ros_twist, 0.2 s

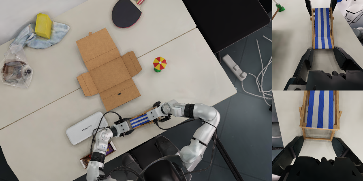R 226 -135 12, 4 35 -94, 99 -12 -1, 69. L 246 9 13, -10 -81 -57, -99 13 0, 50. Camera 223 -8 1354, 12 -7 -99, -50 -87 0

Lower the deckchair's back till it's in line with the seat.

right_twist: {linear: {x: 0.000, y: 0.000, z: 0.000}, angular: {x: 0.00, y: 0.00, z: 0.00}}
right_gripper: {position: 0.058}
left_twist: {linear: {x: 0.000, y: -0.011, z: 0.008}, angular: {x: -0.06, y: 0.00, z: -0.05}}
left_gripper: {position: 0.038}
